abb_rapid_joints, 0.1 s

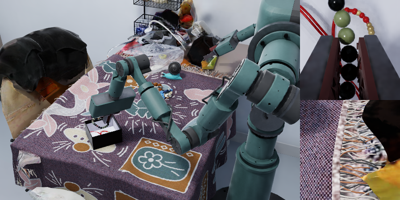R joints 68 -84 71 132 -20 -62 -157, 316 -422 124, 77 -1 -63, -2 -100 -2, 86. L joints -112 -110 120 -90 9 96 5, 539 179 87, 34 -15 -93, -57 -81 -8, 6. Camera -2 1049 876, 32 -76 -57, -92 -39 0
T_ROB_R: MoveAbsJ [67.8,-84.0,70.7,132.2,-19.7,-61.6,-157.0], vmax, fine, tool0;
T_ROB_R: g_MoveTo 86.0;
T_ROB_L: MoveAbsJ [-111.8,-110.0,119.9,-89.6,9.4,96.4,4.9], vmax, fine, tool0;
T_ROB_L: g_MoveTo 6.4;

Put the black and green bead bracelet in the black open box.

T_ROB_R: MoveAbsJ [67.3,-83.9,71.0,132.1,-19.6,-61.1,-157.1], vmax, fine, tool0;
T_ROB_L: MoveAbsJ [-110.1,-109.0,119.7,-87.0,8.9,92.0,5.4], vmax, fine, tool0;
T_ROB_L: g_MoveTo 0.0;
